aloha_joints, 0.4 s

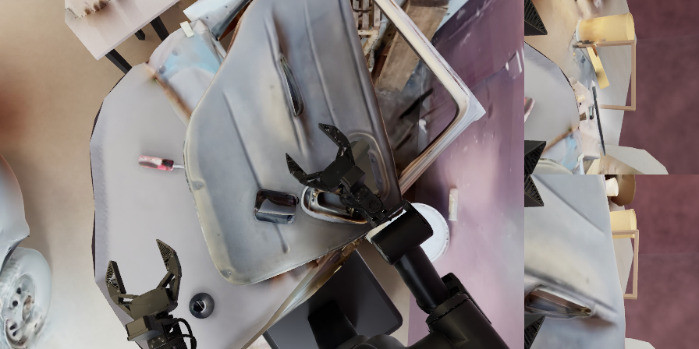R joints 19 -8 -3 -136 -8 34 7, 487 -219 246, 96 15 -24, 16 -99 -1, 103. L joints 3 9 13 -158 22 75 -1, 477 226 364, 95 -15 -28, -15 -99 1, 103. Camera 411 -59 1321, 4 -3 -100, -55 -84 0
[0.052, 0.164, 0.222, -2.765, 0.383, 1.313, -0.013, 1.00, 0.338, -0.137, -0.060, -2.373, -0.140, 0.592, 0.124, 1.00]

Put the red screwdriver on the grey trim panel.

[-0.081, 0.052, 0.129, -2.699, 0.353, 1.471, 0.147, 0.89, 0.332, -0.146, -0.292, -2.406, -0.443, 0.732, 0.212, 1.00]
